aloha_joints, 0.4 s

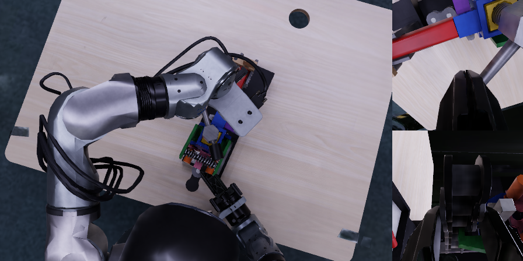R joints -22 -10 50 48 -83 -5 -54, 205 28 97, 58 82 2, -3 -1 100, 31. L joints -120 40 -103 7 -32 33 -72, 302 51 263, -1 1 -100, -89 45 2, 0. Camera 112 11 1082, 16 5 -99, 32 -95 0
[-2.099, 0.692, -1.795, 0.122, -0.552, 0.581, -1.249, 0.00, -0.387, -0.181, 0.881, 0.831, -1.457, -0.082, -0.949, 0.38]

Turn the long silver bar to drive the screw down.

[-2.125, 0.846, -1.811, -0.109, -0.556, 0.625, -1.197, 0.00, -0.387, -0.181, 0.881, 0.831, -1.457, -0.082, -0.949, 0.00]
